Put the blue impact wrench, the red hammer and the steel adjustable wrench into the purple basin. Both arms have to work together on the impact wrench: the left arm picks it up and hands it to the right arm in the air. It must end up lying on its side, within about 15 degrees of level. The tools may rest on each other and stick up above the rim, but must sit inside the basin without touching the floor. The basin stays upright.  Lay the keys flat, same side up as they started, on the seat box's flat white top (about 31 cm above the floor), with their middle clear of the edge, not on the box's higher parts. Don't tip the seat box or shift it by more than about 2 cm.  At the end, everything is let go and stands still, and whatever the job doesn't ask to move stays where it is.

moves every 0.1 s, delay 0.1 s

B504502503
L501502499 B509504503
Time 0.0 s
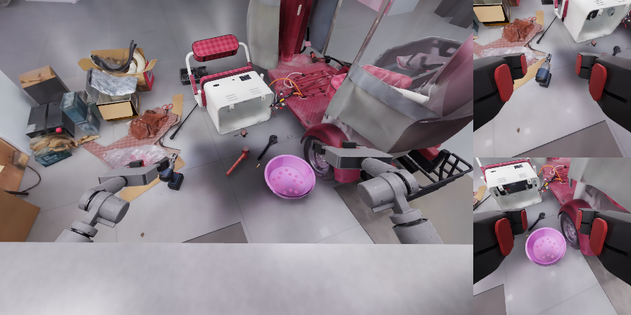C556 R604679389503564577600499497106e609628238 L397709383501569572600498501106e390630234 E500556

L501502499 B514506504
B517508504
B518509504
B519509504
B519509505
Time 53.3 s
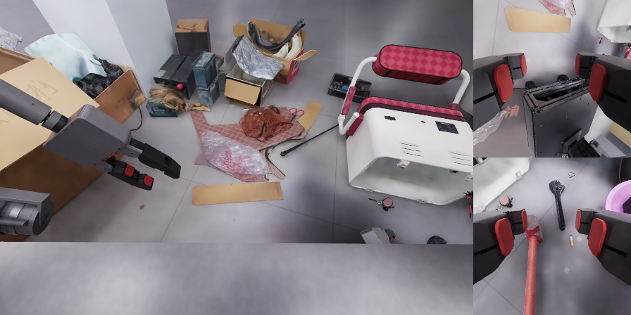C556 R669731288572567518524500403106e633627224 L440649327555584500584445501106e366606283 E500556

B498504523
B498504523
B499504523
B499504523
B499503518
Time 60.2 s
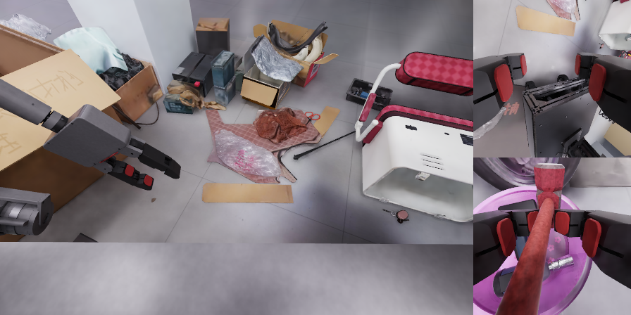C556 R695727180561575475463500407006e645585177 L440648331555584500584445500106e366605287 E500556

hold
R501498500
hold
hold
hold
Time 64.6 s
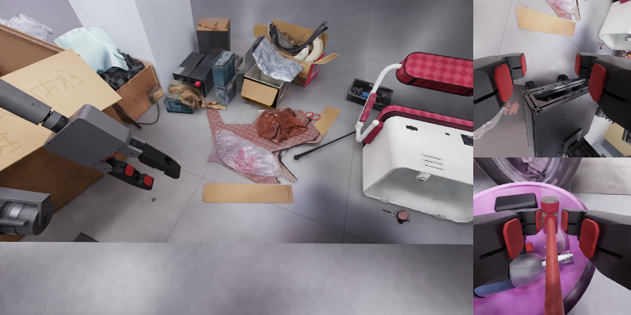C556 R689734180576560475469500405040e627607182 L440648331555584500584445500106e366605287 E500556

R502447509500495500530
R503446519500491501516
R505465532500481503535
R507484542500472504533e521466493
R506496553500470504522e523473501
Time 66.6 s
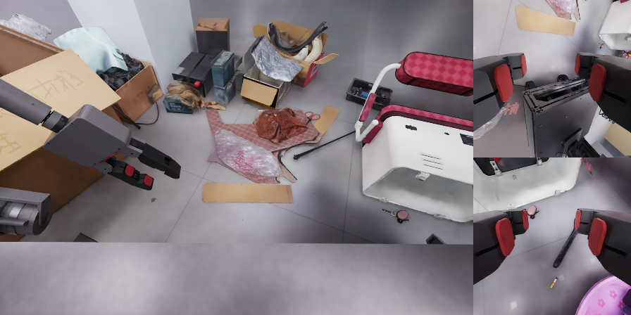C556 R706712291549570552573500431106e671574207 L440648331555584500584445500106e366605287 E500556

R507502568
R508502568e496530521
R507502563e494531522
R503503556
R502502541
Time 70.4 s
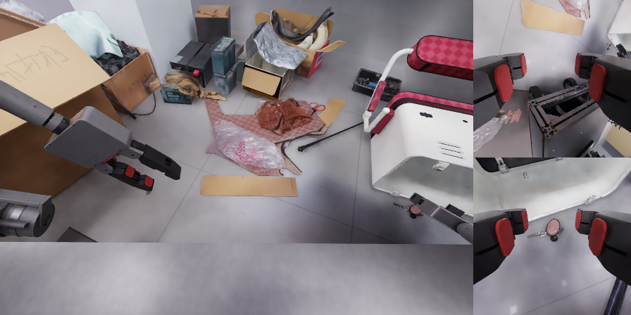C556 R715715331548571552574500432106e670591222 L442649333555584499584445500106e369605289 E500556

R500502500e502505500 L500503500e498505503
R500502500e503505500 L500503500e498505504
R499503501e503505501 L500503500e498506504
R500503500e504506501 L500503500e498506505
R500503500e504506500 L500503500e498506505
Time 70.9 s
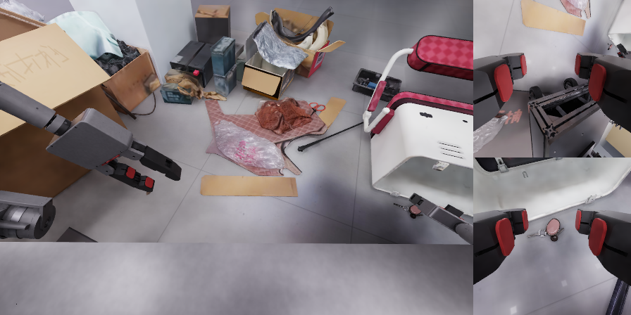C556 R715716331548571552574500432106e669592222 L442650332554584499584446499106e369606289 E500556

R500503500e504506500 L500502500e497507506
R500502500e505506500 L500502500e497507506
R500504500e503506501 L499504500e498506504
R500503500e502504501 L499503500e499504502
R500502500e502505501 L500503500e499505503
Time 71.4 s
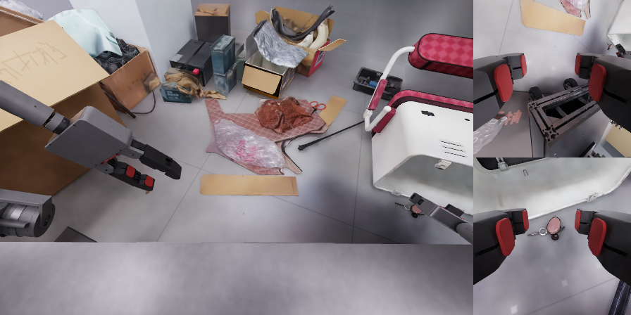C555 R715713334547571553574500433106e672589224 L443647332555584500584445500106e370603287 E500556

Re502504500 Le498504503
Re503503501 Le498503504
Re503503501 Le498503504
Re503503501 Le498503504
Re503503501 Le498503504
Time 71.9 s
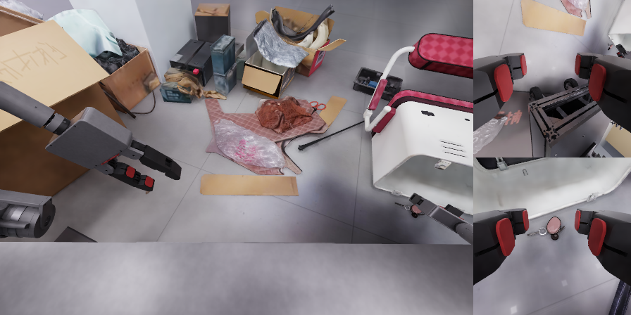C555 R715714334547571553574500433105e671589224 L443647332555584500584445501106e370604287 E500556

Le498503504
Le498503504
Le498503504
Le498503504
Le498503504
Le498503504
Le498503504
Le499503504
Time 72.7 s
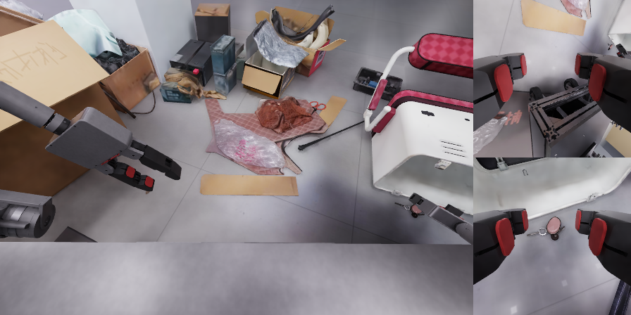C555 R715713334547571553574500433106e671589224 L443647332555584500584445500106e370604287 E500556

Le499503504
Le498503504
Le498503504
Le498503504
Le498503504
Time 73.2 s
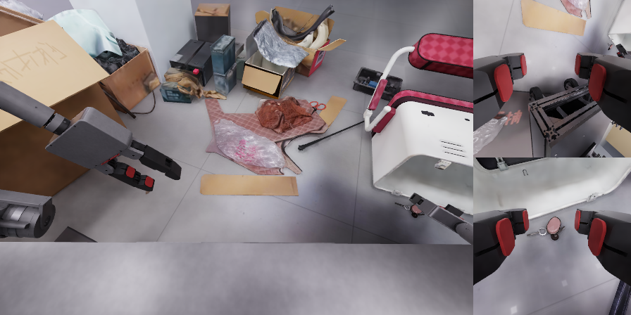C555 R715713334547571553574500433105e671589224 L443647332555584500584445500106e370604287 E500556

Le498503504
Le498503504
Le498503504
Le498503504
Le498503504
Le498503504
Le498503504
Le499503504
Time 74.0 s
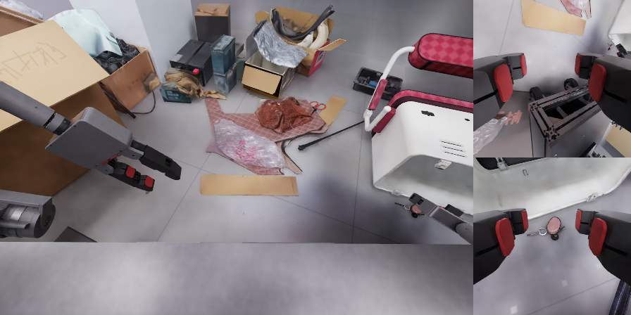C555 R715713334547571553574500433105e671589224 L443647332555584500584445500106e370604287 E500556

Le498503504
Le498503504
Le498503504
Le498503504
Le498503504
Le499503504
Le498503504
Le498503504
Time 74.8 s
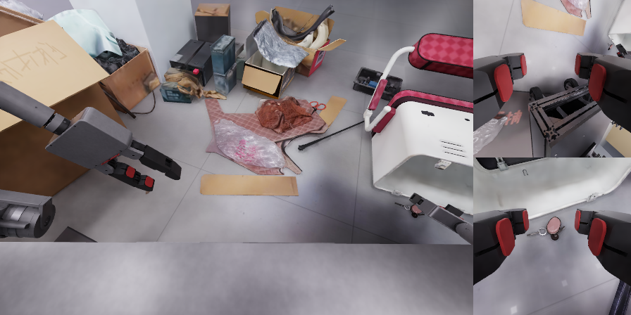C555 R715713334547571553574500433106e671589224 L443647332555584500584445500106e370604287 E500556

Le498503504
Le498503504
Le498503504
Le498503504
Le498503504
Le499503504
R507503506
R515506512500499499500
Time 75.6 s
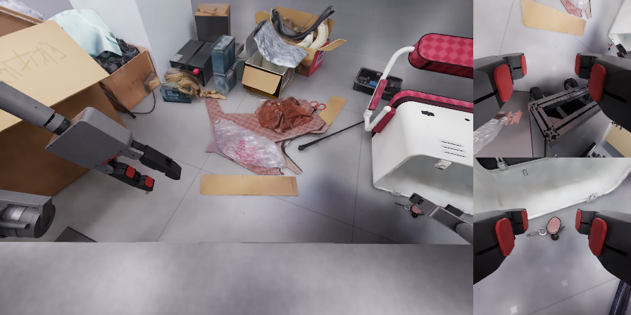C555 R715713334547571553574500433106e671589224 L443647332555584500584445500106e370604287 E500556

R519519517500496499500
R519532518500493500500
R509532511500496501500
R500527504
R497515502
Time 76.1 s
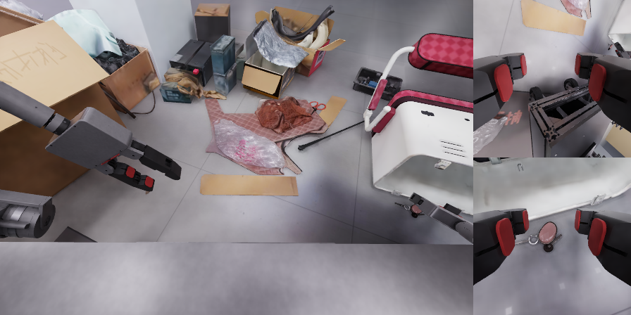C555 R724725340545570555578499437106e666599228 L443647332555584500584445500106e370604287 E500556

R497504502
hold
hold
hold
hold
hold
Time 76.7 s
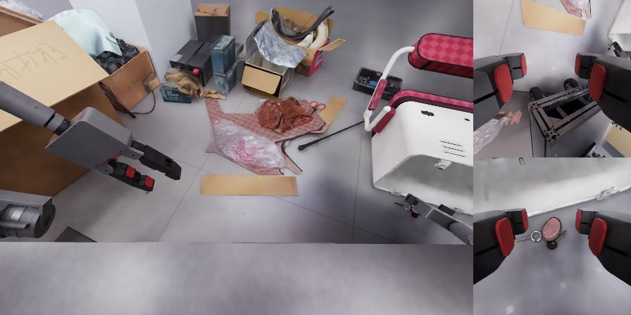C555 R723728341544571555578500438105e664602229 L443647332555584500584445500106e370604287 E500556

hold
hold
hold
hold
hold
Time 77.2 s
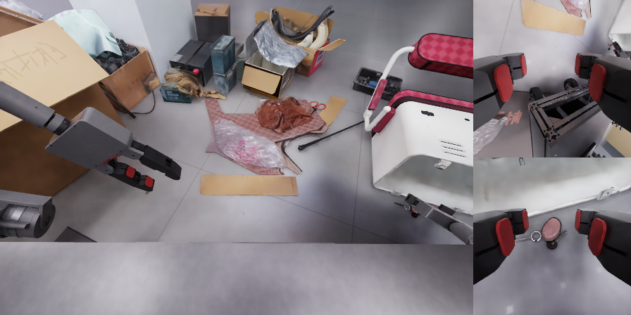C555 R723728341544571555578500438106e664602229 L443647332555584500584445500106e370604287 E500556

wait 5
R500502500500499500493
R501504500500498500493
R501504500500497500493
R499504500500498500493
R499503500500498500495
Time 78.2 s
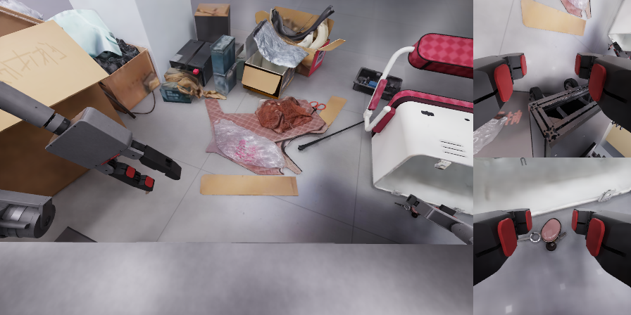C555 R723728341543571556580500440081e662604229 L443647332555584500584445500106e370604287 E500556

R500504501500498500511
R500504501500497500495
R499504500500498500505
R499504500
R499504500500499500500
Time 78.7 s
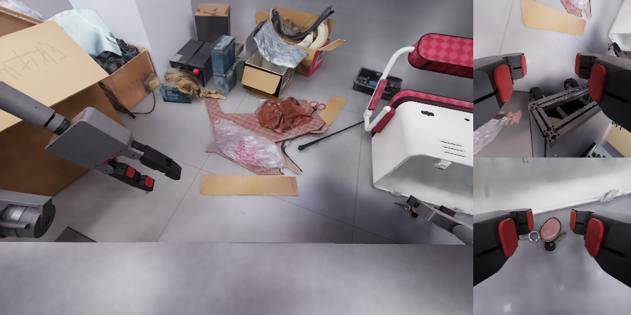C555 R724730341541570558582499442079e660607227 L443647332555584500584445500106e370604287 E500556

R499504500500498500508
R499504500
R499504501
R499504501500500500512
R499504500
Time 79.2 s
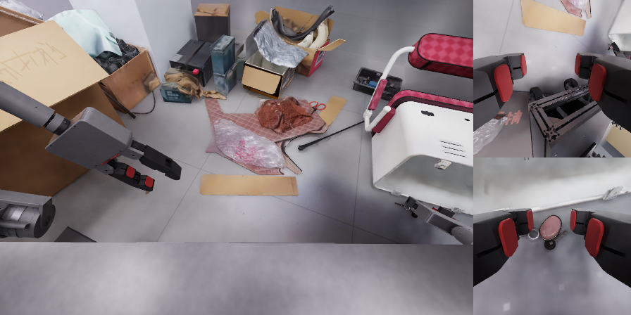C555 R724732341540570558583499444086e656611227 L443647332555584500584445500106e370604287 E500556

R499503500
R500503500500499500507
R500504500e491509500
R498504500500500500506
R499504500
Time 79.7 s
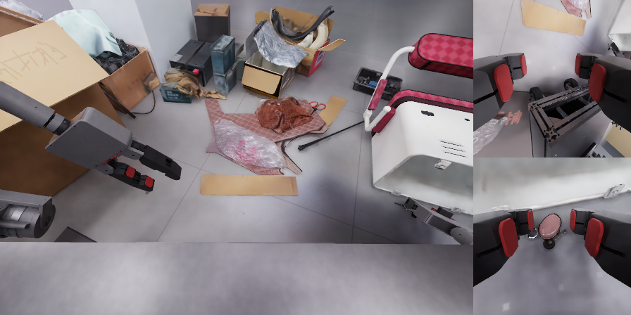C555 R723734341540570559583499444085e653614227 L443647332555584500584445500106e370604287 E500556

R500504500
R499503500500500500508
R499503500
R500504500
R500504501500500500510
